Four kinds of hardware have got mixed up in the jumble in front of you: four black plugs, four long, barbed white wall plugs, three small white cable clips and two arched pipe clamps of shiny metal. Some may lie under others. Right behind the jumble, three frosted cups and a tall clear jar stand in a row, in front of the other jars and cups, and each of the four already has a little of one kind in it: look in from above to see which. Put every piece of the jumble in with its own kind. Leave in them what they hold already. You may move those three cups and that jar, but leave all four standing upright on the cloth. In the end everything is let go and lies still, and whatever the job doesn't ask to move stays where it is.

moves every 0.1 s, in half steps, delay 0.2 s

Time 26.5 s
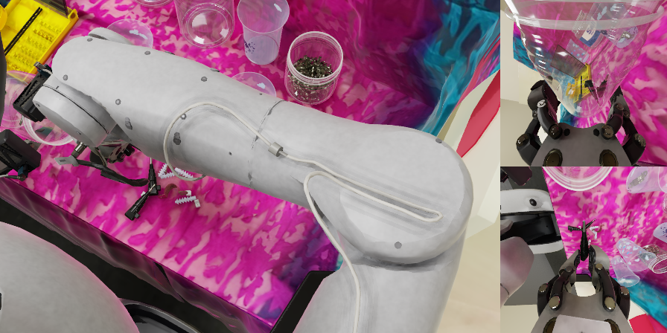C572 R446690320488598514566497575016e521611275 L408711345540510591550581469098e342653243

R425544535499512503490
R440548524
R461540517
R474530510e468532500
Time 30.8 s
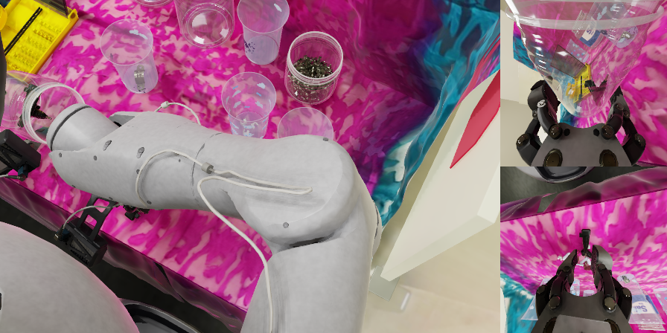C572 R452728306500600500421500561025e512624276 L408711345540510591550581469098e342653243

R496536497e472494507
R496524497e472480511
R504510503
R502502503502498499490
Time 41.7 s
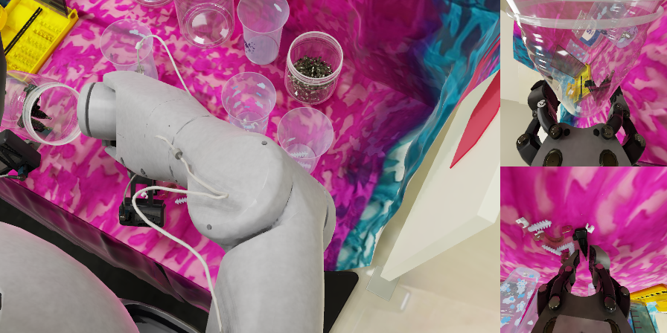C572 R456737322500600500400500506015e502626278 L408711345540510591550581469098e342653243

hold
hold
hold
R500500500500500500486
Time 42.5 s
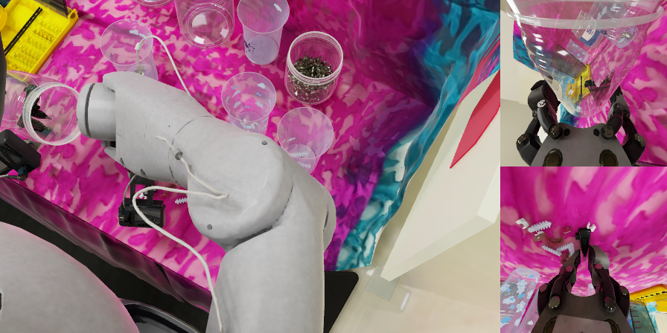C572 R456737322500600500400499506014e502625278 L408711345540510591550581469098e342653243

R500484500
R500468500
R502444503
R503430505
R501452506e519476501
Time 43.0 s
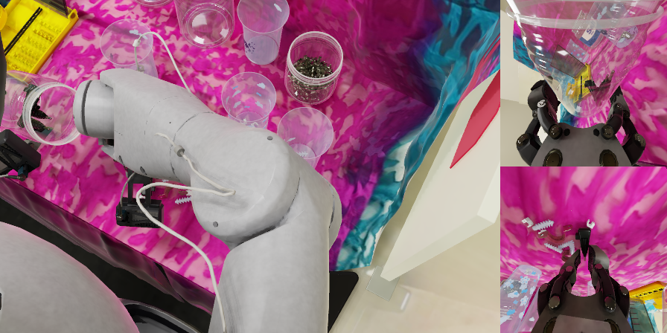C572 R456731321500600500400500506014e504623278 L408711345540510591550581469098e342653243

R503482505e511496499
hold
hold
hold
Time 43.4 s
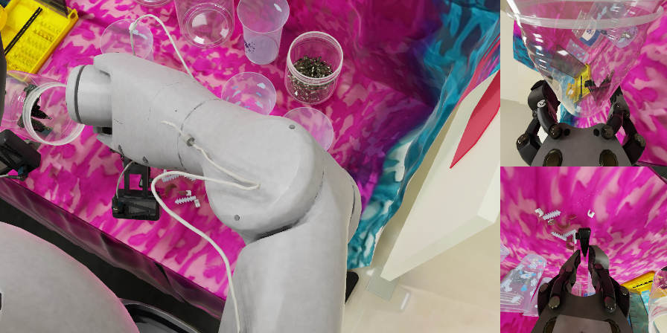C572 R456725322500600500400500506014e507619278 L408711345540510591550581469098e342653243

hold
R497484499500518500490
R493466499499536503490
R488446502501552506490
R488434502501566506490
R494424506503570501490e494412506
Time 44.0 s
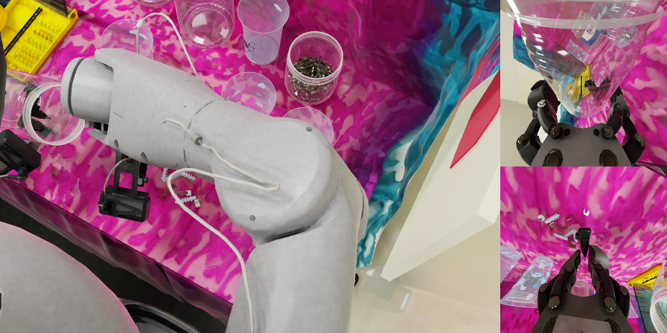C572 R454718321496600500406497535014e509615278 L408711345540510591550581469098e342653243

R500420509502578499490e497416502
R499414503502586499490e498418497
R498412501500594500490e499418494
R496412497500600500490e498422492
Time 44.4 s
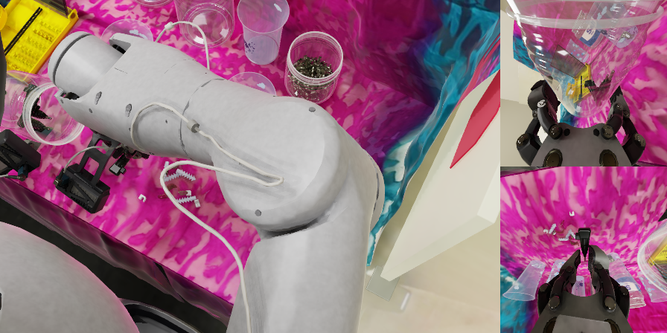C572 R452709322494600502424494565014e510606278 L408711345540510591550581469098e342653243

R498414497499604498490e501434490
R498424492497602499490e504452491
R494436490496598500490e510472492
R486456492498584501490
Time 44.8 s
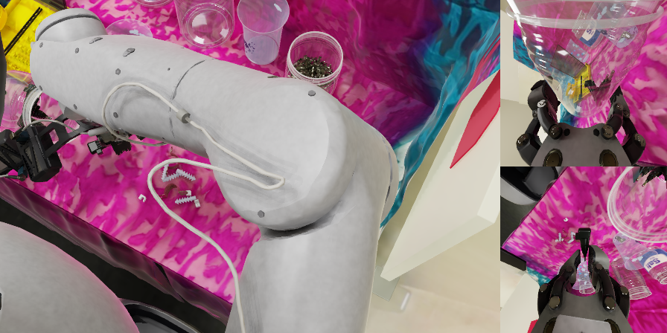C572 R449695322494600506483493598014e510597278 L408711345540510591550581469098e342653243

R479474496500570504490
R463502504502558503490e484536509
R446522514501548502490e465560515
R439542513497526504490
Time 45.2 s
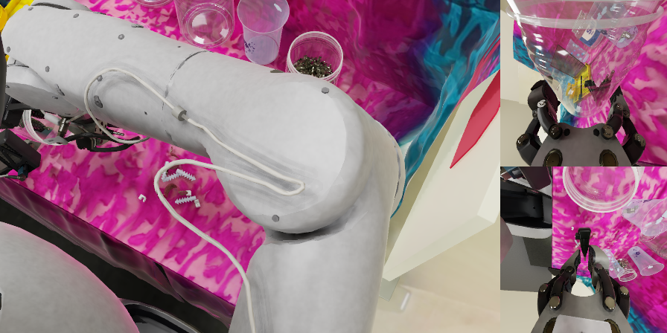C572 R445691323496599510534492594014e507599278 L408711345540510591550581469098e342653243

R444550519498506501490
R464544518
R476534511e478548501
R490518506e496540500
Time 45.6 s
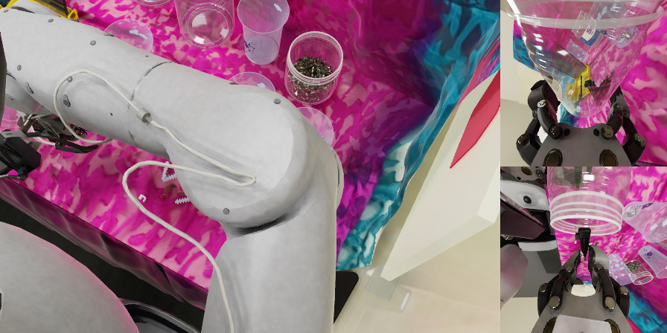C572 R436699326496600509541493591014e501607280 L408711345540510591550581469098e342653243

R489510497
R496502500499500503514
R501500502500500500511
R502500503500500500508
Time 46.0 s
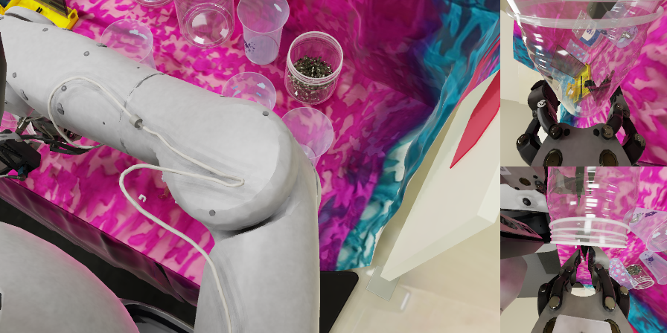C572 R434701327496600509541493591015e499612280 L408711345540510591550581469098e342653243

hold
hold
hold
hold
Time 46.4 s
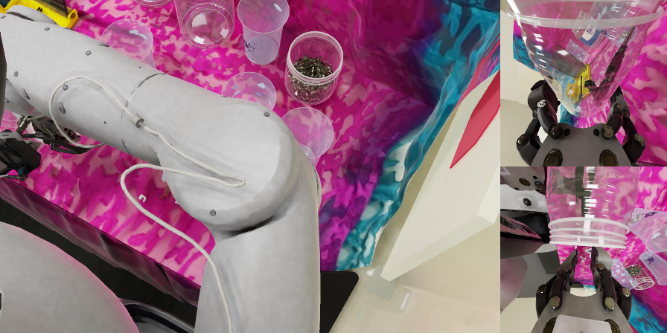C572 R434701327496600509541494591023e499613280 L408711345540510591550581469098e342653243

hold
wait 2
R510482494
R522462486
R549452473
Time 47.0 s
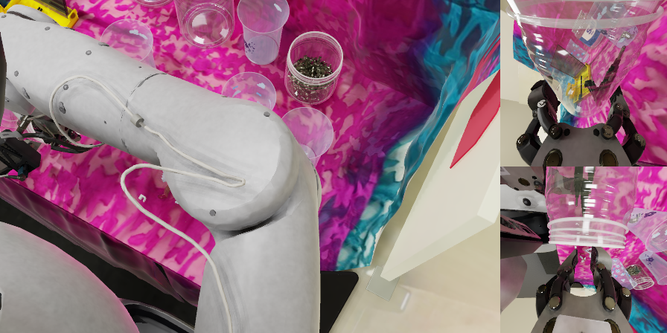C572 R436699326496600509540494591023e503610279 L408711345540510591550581469098e342653243

R573452462
R598484450497500499500e605484476
R610514443496502497500e608502467
R613532435495502498500
